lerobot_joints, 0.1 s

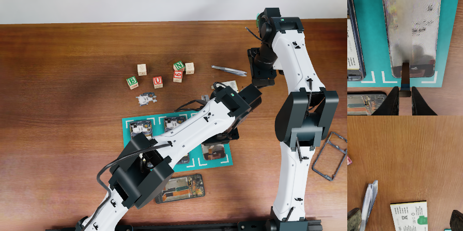R joints 0 140 130 -79 0 90, 477 -248 80, 0 0 -100, -100 -1 0, 82. L joints -53 128 111 -74 0 -58, 263 -91 95, -3 2 -100, 10 -99 -2, 11. Camera 37 46 907, 35 -3 -94, -3 -100 1
{"right_j1.pos": -0.5, "right_j2.pos": 140.0, "right_j3.pos": 129.5, "right_j4.pos": -78.7, "right_j5.pos": 0.2, "right_j6.pos": 89.6, "right_grip.pos": 89, "left_j1.pos": -52.8, "left_j2.pos": 128.5, "left_j3.pos": 111.4, "left_j4.pos": -74.4, "left_j5.pos": -0.3, "left_j6.pos": -58.4, "left_grip.pos": 12}

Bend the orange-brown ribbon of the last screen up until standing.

{"right_j1.pos": -0.5, "right_j2.pos": 140.0, "right_j3.pos": 129.5, "right_j4.pos": -78.7, "right_j5.pos": 0.2, "right_j6.pos": 89.6, "right_grip.pos": 88, "left_j1.pos": -53.7, "left_j2.pos": 126.3, "left_j3.pos": 108.3, "left_j4.pos": -73.0, "left_j5.pos": -0.3, "left_j6.pos": -59.4, "left_grip.pos": 8}
